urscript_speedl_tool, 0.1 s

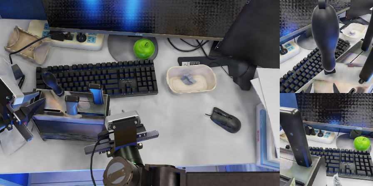R 12 610 217, -28 25 93, 96 4 28, 42. L -180 616 261, 70 30 65, 68 2 -73, 21. Camera 870, 11 90 42, 99 -12 0

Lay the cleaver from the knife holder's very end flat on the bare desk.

speedl(in_tool([-0.001, -0.044, 0.011, -0.25, 0.02, -0.05]), a=5) # right
rq_move(132) # right
speedl(in_tool([0.010, -0.027, -0.053, 0.24, 0.11, -0.04]), a=5) # left
rq_move(195) # left
